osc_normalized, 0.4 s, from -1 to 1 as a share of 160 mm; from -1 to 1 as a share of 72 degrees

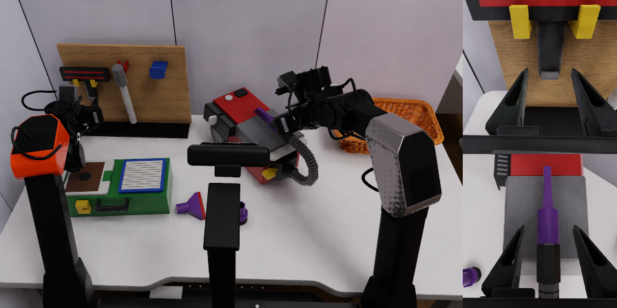R 394 -124 190, 64 44 -63, 58 -82 1, 50. L 535 415 136, 100 -1 -3, -1 -100 -1, 44. Camera -385 -19 859, 70 2 -71, 3 -100 0

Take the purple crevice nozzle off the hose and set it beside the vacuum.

[0.095, 0.053, -0.070, 0.008, -0.001, -0.006, 0.33, -0.092, -0.001, -0.028, -0.001, 0.003, 0.000, 0.05]
